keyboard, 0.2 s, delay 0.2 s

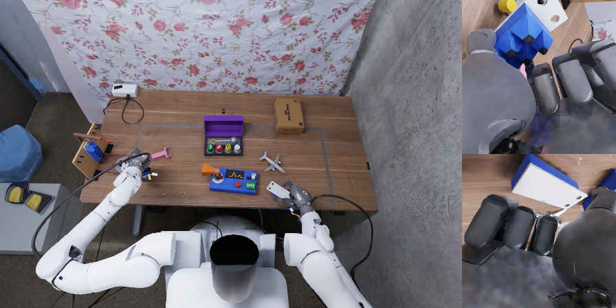R 262 1224 473, -43 88 20, -50 -5 -86, 64, tips -67 -127 230, -64 -205 232, -21 -142 134, -1 -145 130, 17 -145 120. L -412 1186 574, -66 75 6, 5 -3 100, 50, tips -81 138 217, -82 203 217, -35 150 115, -16 152 116, 7 158 113. Camera 1306, 2 87 49, 100 -2 0

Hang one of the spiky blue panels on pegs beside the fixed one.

R> d28 f1 s9 i2 e2 z3 L> a22 r5 e1 j6 x26
